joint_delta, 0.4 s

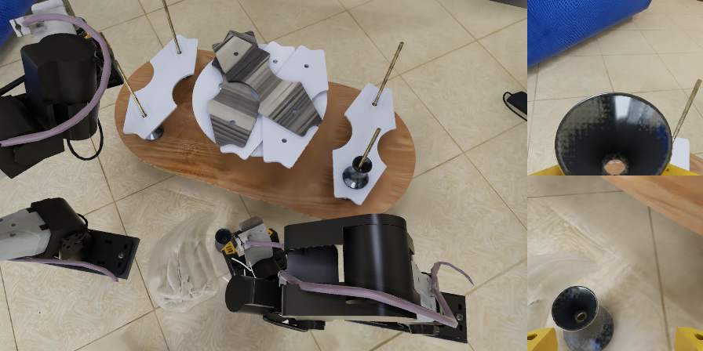R joints 97 118 22 48 48 43, 82 3 122, 67 54 -51, 60 -80 -5, 55. L joints -35 46 38 -17 -55 -27, 275 284 429, 90 38 -23, 41 -91 11, 20. Camera -101 -75 875, 41 8 -91, 18 -98 -1

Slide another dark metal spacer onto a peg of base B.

R561688513753535402501 L524576504520518496495
